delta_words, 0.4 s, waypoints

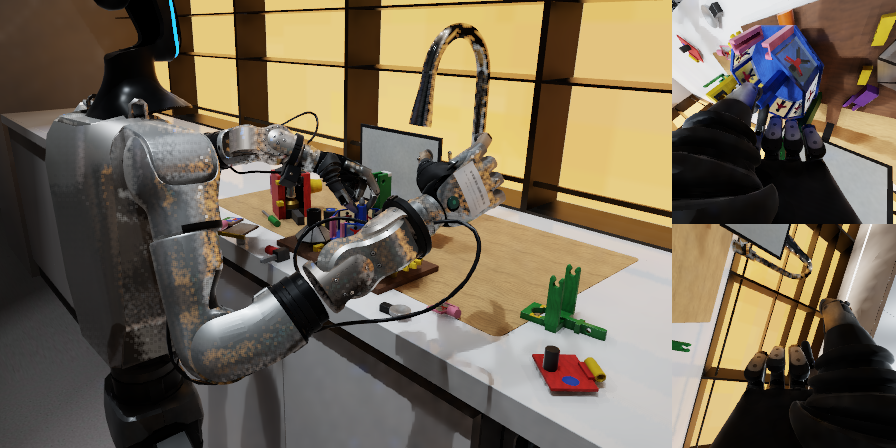R 143 142 672, 2 -26 97, -94 33 10, 52, tips -10 -63 143, -9 -130 145, 3 -82 91, 19 -84 92, 32 -91 85. L 41 277 865, 36 70 -62, 86 2 51, 15, tips -1 88 136, -1 118 138, 6 89 85, 19 95 84, 32 100 78. Camera 378, 0 33 94, 100 0 0

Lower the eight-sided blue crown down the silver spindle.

R right 0 tipaway 0 open 4t500499500i500501500 L down 8 tipright 1 close 15t500500500r500500500
